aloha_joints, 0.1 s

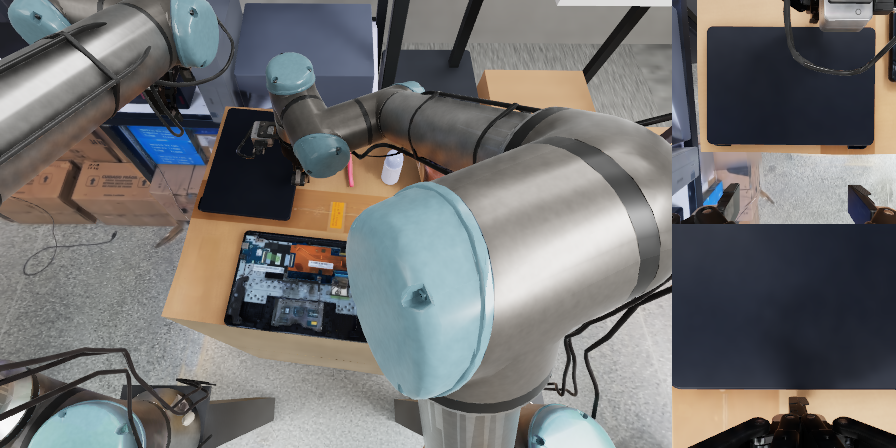R joints 114 -59 98 -129 -90 120, 519 66 28, 0 0 -100, 99 -11 0, 0. L joints 75 -77 95 -109 -90 -98, 586 290 199, 0 0 -100, -99 11 0, 87. Camera 73 -8 769, 41 0 -91, 1 -100 0
[1.317, -1.337, 1.665, -1.903, -1.566, -1.715, 0.99, 1.981, -1.029, 1.708, -2.250, -1.572, 2.089, 0.00]

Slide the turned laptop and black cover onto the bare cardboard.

[1.317, -1.337, 1.665, -1.903, -1.566, -1.715, 0.98, 1.989, -1.011, 1.705, -2.262, -1.572, 2.097, 0.00]
